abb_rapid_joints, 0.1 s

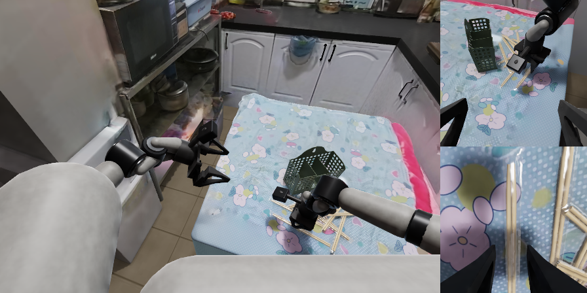R joints -12 49 -46 -108 4 60 -27, 388 -198 44, 6 9 -99, 83 -56 0, 30. L joints 2 52 -13 -129 18 16 -64, 433 43 283, 1 -89 -45, -100 0 -1, 89. Torso joints 623. Base. Camera 64 58 730, 70 0 -71, 0 -100 0
T_ROB_R: MoveAbsJ [-11.7,49.1,-46.4,-107.8,4.0,59.6,-27.4], vmax, fine, tool0;
T_ROB_R: g_MoveTo 30.2;
T_ROB_L: MoveAbsJ [2.2,51.9,-12.6,-128.6,17.7,15.6,-64.1], vmax, fine, tool0;
T_ROB_L: g_MoveTo 89.1;
Set_torso [622.9];
Set_base [0.0,0.0,0.0];

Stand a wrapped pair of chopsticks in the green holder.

T_ROB_R: MoveAbsJ [-11.8,48.3,-46.4,-106.8,3.6,59.2,-27.7], vmax, fine, tool0;
T_ROB_R: g_MoveTo 30.4;
Set_base [-0.1,-0.1,0.0];
